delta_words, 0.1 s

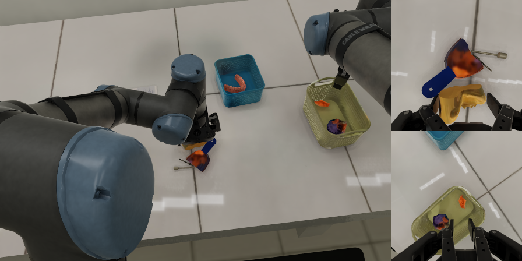R 363 706 593, 0 100 0, 50 0 86, 32. L -39 845 496, 0 100 0, -98 0 -18, 88. Camera 855, -3 85 53, 100 4 0

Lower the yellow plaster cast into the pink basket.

R right 0 open 1 L right 0 tipaway 0 close 40
